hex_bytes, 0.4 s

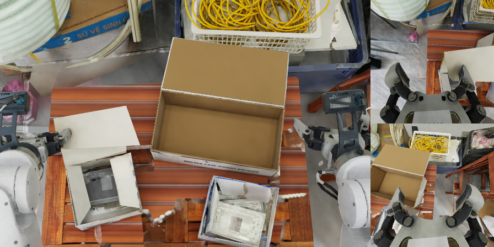R 288 890 314, -8 58 81, 100 1 9, 126. L -307 923 290, -6 76 65, 100 0 9, 126. Camera 1111, 0 95 32, 100 0 0

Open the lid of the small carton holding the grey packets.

80080080080080080000088D79BA0A8388047C4000
